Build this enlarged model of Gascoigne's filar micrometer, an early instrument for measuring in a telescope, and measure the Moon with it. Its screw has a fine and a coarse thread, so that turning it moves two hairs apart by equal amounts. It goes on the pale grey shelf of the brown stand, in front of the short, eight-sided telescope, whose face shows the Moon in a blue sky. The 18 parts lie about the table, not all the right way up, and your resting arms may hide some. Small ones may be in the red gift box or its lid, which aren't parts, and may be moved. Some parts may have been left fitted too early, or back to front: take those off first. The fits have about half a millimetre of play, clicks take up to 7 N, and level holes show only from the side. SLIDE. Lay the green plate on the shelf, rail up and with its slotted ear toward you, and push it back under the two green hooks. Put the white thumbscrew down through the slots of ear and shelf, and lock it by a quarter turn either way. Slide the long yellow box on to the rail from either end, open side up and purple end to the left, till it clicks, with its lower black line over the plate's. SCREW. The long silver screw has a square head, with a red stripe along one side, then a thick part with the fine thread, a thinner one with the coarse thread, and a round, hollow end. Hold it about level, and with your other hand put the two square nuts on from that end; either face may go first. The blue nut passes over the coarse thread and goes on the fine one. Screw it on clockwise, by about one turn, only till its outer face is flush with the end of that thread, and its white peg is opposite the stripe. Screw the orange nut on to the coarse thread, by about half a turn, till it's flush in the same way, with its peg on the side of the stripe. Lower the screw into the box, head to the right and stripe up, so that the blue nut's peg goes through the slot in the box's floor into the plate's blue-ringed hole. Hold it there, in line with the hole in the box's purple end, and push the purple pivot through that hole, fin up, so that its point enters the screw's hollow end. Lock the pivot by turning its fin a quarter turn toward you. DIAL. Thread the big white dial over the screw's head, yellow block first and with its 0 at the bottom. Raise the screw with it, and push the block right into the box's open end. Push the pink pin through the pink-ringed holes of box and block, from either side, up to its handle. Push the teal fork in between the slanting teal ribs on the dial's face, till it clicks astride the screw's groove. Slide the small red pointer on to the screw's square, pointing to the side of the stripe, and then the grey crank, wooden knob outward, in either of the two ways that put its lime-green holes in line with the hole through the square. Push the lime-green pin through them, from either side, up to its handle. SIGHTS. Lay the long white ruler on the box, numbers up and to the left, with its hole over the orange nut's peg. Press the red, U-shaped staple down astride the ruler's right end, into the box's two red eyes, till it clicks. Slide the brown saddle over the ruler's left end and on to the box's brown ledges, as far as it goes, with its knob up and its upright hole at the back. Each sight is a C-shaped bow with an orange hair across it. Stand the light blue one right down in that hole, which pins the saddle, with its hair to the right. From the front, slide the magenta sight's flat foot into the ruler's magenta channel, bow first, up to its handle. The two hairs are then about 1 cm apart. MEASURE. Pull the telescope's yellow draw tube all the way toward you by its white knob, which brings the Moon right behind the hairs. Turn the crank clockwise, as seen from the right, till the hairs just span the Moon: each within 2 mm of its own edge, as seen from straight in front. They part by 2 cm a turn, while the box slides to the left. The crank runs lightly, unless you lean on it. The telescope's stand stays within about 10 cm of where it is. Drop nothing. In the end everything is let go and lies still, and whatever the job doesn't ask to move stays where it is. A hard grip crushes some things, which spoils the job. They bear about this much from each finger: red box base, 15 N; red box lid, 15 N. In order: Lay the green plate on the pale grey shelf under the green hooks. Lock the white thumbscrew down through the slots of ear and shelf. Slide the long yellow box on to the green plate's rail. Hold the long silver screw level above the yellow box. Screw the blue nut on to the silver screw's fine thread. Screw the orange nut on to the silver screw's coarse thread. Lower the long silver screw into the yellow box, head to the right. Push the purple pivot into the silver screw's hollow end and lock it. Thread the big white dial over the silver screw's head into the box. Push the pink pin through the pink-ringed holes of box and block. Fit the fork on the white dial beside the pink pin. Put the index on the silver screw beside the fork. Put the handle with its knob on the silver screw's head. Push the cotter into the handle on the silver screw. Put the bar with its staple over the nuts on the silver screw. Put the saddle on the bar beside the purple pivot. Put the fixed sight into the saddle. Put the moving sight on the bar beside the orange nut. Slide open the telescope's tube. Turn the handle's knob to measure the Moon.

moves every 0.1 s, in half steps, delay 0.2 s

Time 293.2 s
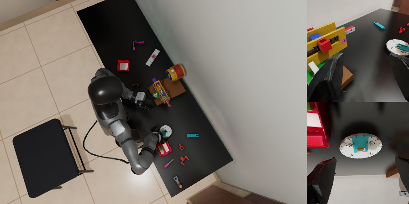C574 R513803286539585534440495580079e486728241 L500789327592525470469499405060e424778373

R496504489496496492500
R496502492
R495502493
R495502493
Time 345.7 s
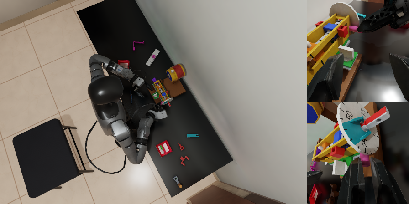C574 R511794330549545575534569436012e477771250 L493789342572530437434500424060e417758385

hold
hold
hold
R498500499499500502514
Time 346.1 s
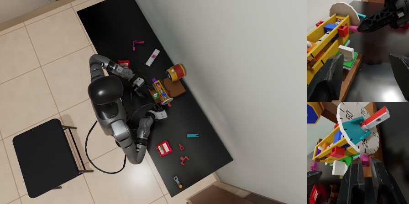C574 R511794330550544575534569436012e477771250 L493789342572530437434500424060e417758385

R498500499499500502509
R497500500499498502506
R488504506499494502500
R488504506499494502500
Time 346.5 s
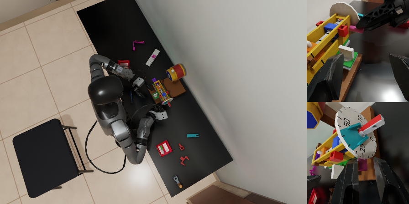C574 R513793329553544573532569435021e477771249 L493789342572530437434500424060e417758385

R491502505
R492502504
R496500502
hold
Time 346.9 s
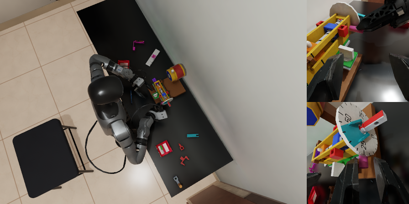C574 R512793329551545574533569435020e477771249 L493789342572530437434500424060e417758385

hold
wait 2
R496494492500500500512
R490486484500500500511
R488480477500502500507
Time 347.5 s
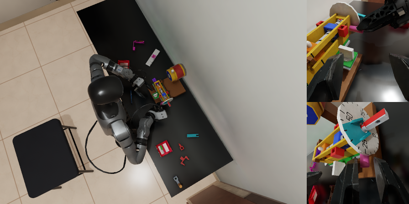C574 R511793329550544574534569436023e477771249 L493789342572530437434500424060e417758385

R489476476
R491476477
R491478477
R504476483505508504500
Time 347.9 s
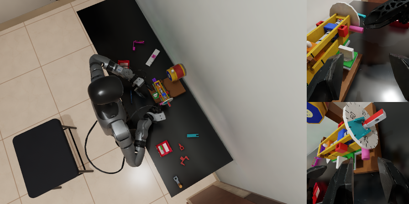C574 R509790326550544574534569436031e475768246 L493789342572530437434500424060e417758385

R517474485508514506500
R523474488511518509500
R523480488509516508500
R524482489508518509500
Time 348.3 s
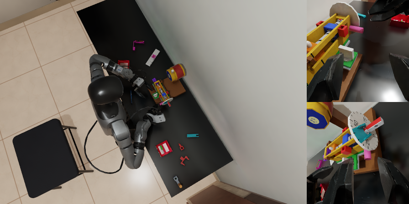C574 R509786323552543573530572437031e475766244 L493789342572530437434500424060e417758385

R529484490510520510500
R532482492511522512500
R532484492510520510500
R532482492510520510500
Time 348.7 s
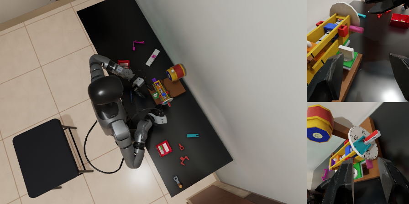C574 R513783322557542570519577439031e475767244 L493789342572530437434500424060e417758385

R532484492510520510500e496522517
R533482491511522512500e495524522
R532484492510520510500
R534488489510520510500
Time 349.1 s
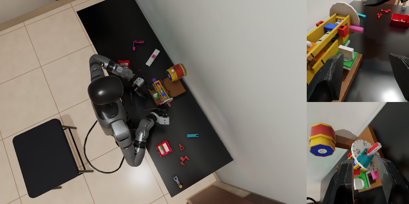C574 R518779322562541567507582443031e475770247 L493789342572530437434500424060e417758385

R536490488511522512500
R535490485511524514500
R527492489508520512500
R527492486510522513500e494524529
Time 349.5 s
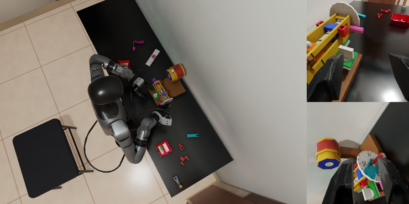C574 R523776321567540562496586449031e476773251 L493789342572530437434500424060e417758385

R531494484513526513500e491528536
R531494484511526512500
R533496478511530512500
R531498474515534517500
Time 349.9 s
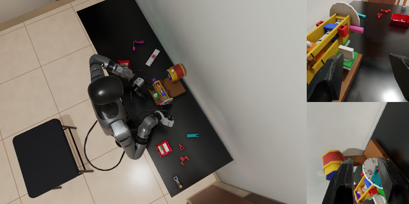C574 R527775320571541557482589458031e475777256 L493789342572530437434500424060e417758385

R525500479511526512500
R525502476513528513500
R526504475515532517500
R530502473519538521500e495520553
